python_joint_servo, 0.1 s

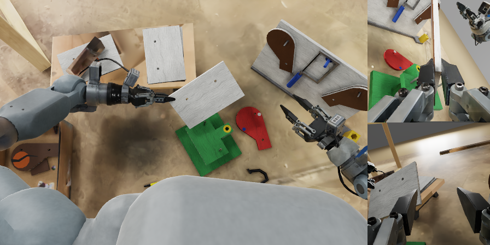R joints -78 15 -13 99 64 41 -24, 363 -224 320, 68 72 -14, 70 -69 -17, 49. L joints 29 -38 52 -66 -83 2 68, 362 104 241, 7 -99 -13, -62 -14 77, 8. Camera 103 41 1190, 20 2 -98, 11 -99 0
right.servo_j([-1.358, 0.266, -0.221, 1.720, 1.109, 0.721, -0.411])
right.gripper.move(0.049)
left.servo_j([0.506, -0.661, 0.899, -1.153, -1.455, 0.039, 1.189])
left.gripper.move(0.008)

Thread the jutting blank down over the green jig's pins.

right.servo_j([-1.332, 0.098, -0.157, 1.781, 1.229, 0.469, -0.744])
right.gripper.move(0.040)
left.servo_j([0.347, -0.670, 0.935, -1.226, -1.252, 0.092, 1.203])
left.gripper.move(0.000)
